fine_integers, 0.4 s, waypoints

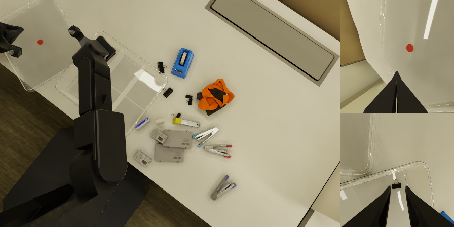R 545 134 33, 36 23 -90, 92 -23 31, 32. L 431 411 53, 70 0 -71, -71 0 -70, 0. Camera 432 -232 832, 10 7 -99, 60 -80 0
54502,13427,3334,23266,19157,6689,3206,43089,41146,5268,-17598,17644,-7174,0

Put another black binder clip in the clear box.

54502,13427,5834,23356,19175,6666,3282,43090,41117,5196,-17618,17635,-7189,0
